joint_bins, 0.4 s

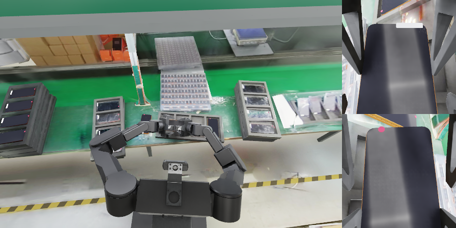R joints -36 24 38 -92 -7 51 33, 482 -23 131, 44 65 -62, 83 -2 56, 74. L joints 54 -33 -72 89 18 -28 -15, 483 20 130, 38 -74 -55, -83 0 -56, 99. Camera -91 17 1198, 53 1 -85, 6 -100 2

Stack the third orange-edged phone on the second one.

128 128 128 128 128 128 128 85 128 128 128 128 128 128 128 247
